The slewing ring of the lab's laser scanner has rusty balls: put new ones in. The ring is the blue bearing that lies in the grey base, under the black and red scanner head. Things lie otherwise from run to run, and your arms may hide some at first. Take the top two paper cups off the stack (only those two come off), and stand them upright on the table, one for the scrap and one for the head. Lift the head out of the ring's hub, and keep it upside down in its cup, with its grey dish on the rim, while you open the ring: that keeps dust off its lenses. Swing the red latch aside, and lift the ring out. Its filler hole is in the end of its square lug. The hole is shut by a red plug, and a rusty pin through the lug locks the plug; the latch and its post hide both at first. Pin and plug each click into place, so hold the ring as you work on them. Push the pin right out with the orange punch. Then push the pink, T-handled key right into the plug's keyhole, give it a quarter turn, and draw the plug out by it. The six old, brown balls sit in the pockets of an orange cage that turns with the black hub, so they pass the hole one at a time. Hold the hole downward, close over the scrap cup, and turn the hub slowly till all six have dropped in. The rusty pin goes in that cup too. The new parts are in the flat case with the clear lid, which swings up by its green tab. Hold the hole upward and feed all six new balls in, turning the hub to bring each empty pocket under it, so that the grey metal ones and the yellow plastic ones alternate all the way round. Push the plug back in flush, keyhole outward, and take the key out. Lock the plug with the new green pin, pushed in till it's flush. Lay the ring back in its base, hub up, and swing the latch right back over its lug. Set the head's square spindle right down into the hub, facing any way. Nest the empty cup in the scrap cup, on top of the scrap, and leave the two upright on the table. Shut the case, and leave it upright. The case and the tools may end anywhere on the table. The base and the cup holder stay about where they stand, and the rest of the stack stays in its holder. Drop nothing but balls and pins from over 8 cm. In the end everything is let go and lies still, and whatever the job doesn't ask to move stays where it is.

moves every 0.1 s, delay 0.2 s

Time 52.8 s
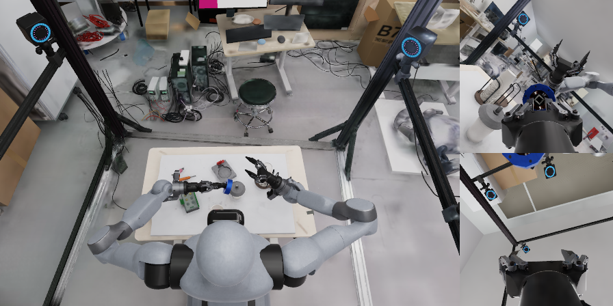C557 R513764403418447522493471405089e623749333 L492805398600503509509428431024e376776315

R489553494508502488500 L501496501
R488555494508503488500e490542480 L501496501e498495504
R487557494508503487500e488543478 L501496501e498494504
R489553494507503488500
R491547496507503490500 L500498500
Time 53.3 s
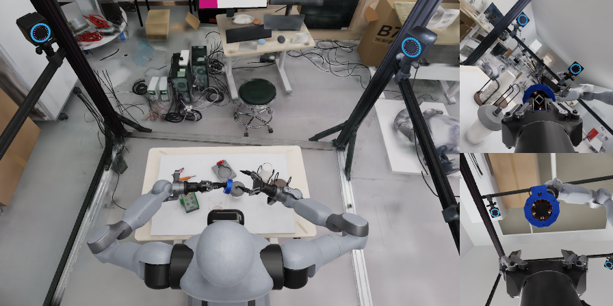C557 R506792397408465516487490401089e620767325 L493804398600502510508428431024e376775315

R493533497505501493500e489524487 L500497501
R495521500503501496500 L500497501
R499508502 L500497500
R499502501 L500498500
L500498500
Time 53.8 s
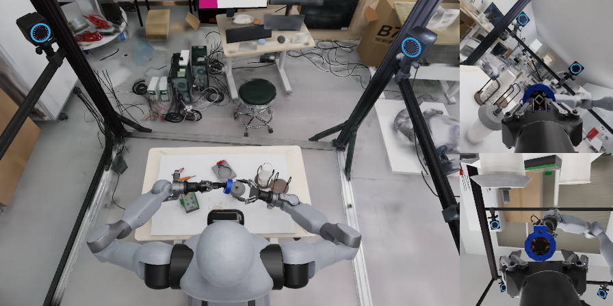C557 R503807396405474515484500401089e616778320 L493804399600503510509428431024e375774316

L501498500
L501498500
L500498500
L500498500
L501498500
L501497500
L500498500
L500498500
L501497500
L501497500
R489497502500500502500 L500498500
R479495505500501504500 L500497500
R477494505500500503500e485521497 L501497500
R483495504e487519492 L501498500
R491495504 L501497500
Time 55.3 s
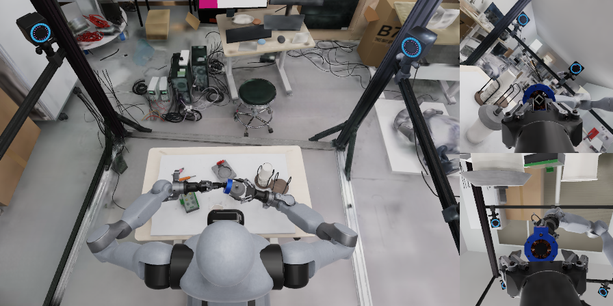C557 R497806397405471516484499401089e614781321 L492804399599503510509428431024e375774316

R494496502 L500497500
R497499501500500500460 L500498500
R499499500500500500460e492514488 L501497500
R500500500500500500460e492513487 L501497500
R500499500500501501460 L501497500
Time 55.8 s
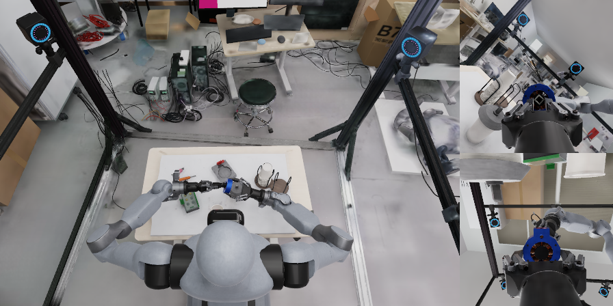C557 R493804398405471515484500401076e610786318 L492804399599503510509428431024e375774316

R500499500500500501460 L501497500
R500499500500500500460 L501497500
L501498500
L501498500
hold
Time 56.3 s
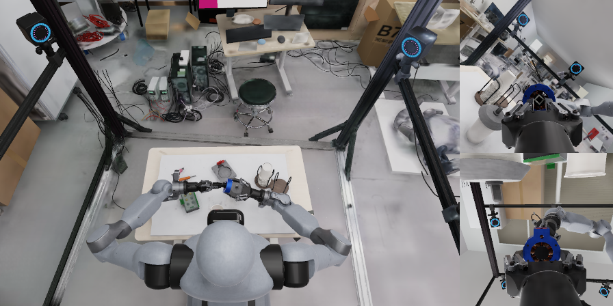C557 R493804398406471516483499401076e608789316 L492804399599503510509428431024e375774316

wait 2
L501499500500500499516
L500499500500500500516
L500499500500500500514
L498503500500500501505
L498505500
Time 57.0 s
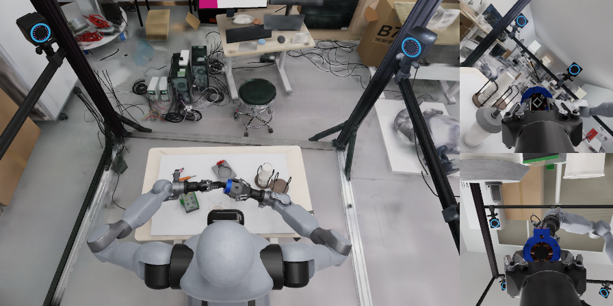C557 R493805397406471516484499401076e609789316 L493802399600501509507428431038e375774316

L498505500
L498506500
L498506500
L498506500
L498506500
L498505501
L498504500
L499502500
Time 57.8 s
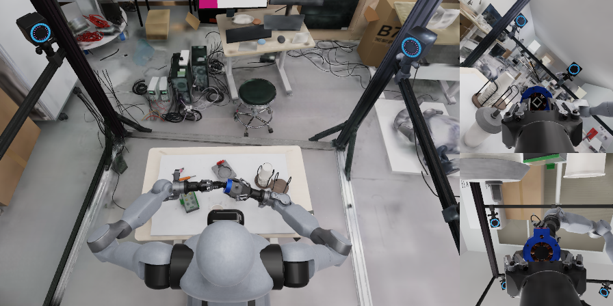C557 R493804397406471516483499401076e609789316 L493803399600501509507428431039e375774316

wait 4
R494506497495499499490 L491499501
R489512493491499497490 L483496503
R475524482481497494490 L471502511502501505500
R465535475473496491490e501504487 L464507518504502509500
R460536469472495491490e498506488 L460521527508503517500
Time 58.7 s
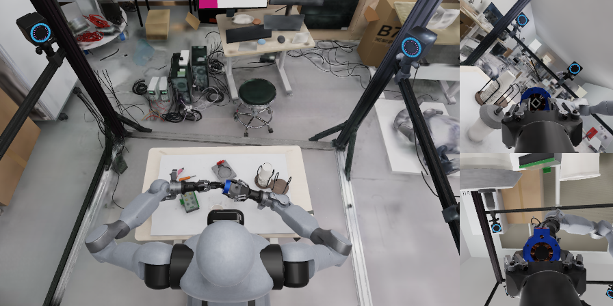C557 R489809396404479519484486402076e609789315 L487804399600504508508429430040e374772317

R461531471474496492490 L459534530510505522500
R471521479481497495490 L459536533511506523500
R480512484488498497490 L460537534511505523500
R491505492495499499490 L461537533511506523492
R495501494 L461537532511506524492
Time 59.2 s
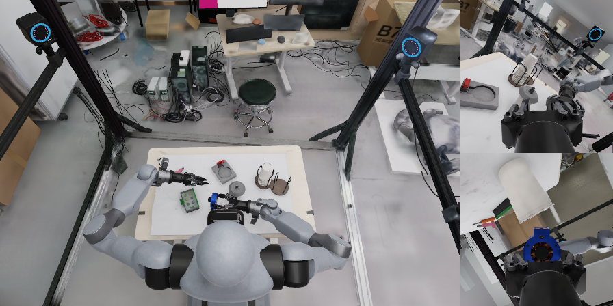C557 R474825386402500519483451414076e608790312 L466820412591541502525448419040e374765326

R498500496 L462537532511506524494
R499501497 L462537531511506523500
R499501497 L462537531511506523500
R499501497 L461537531511506524500
R499501497 L465534528510506522500
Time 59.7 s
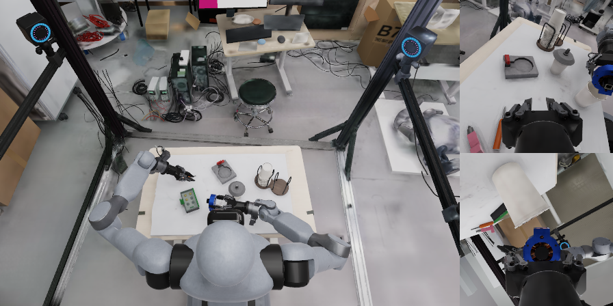C557 R473825385402500518484451414076e608791312 L444841426565576504532477408032e379760337

R499501498 L469532525509506520500
L478523518506504514500
L487514511504502508500
L494506506502501503500
L499502501
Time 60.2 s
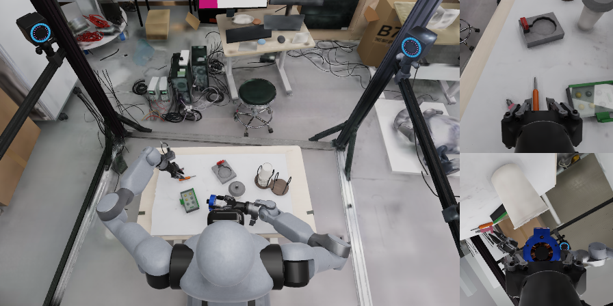C557 R473825384402500518484450415076e608791312 L430855437540591511528499404032e383759343

L501499501
hold
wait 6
L507514501500499500500
L513527502500498501500
L513527499
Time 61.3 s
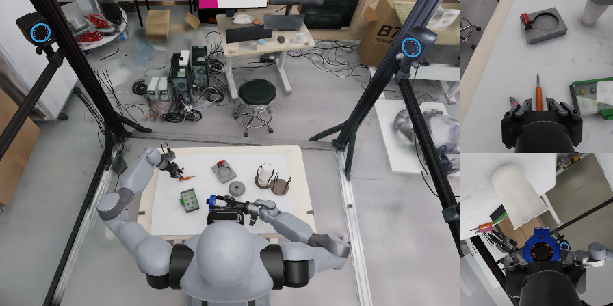C557 R473825384402500518484450415076e608791312 L430856438539591511528500404032e384759344

L506518499
L499508501500499500469
L499504500500500500469
L500501500501500500480
L500501500500500500487
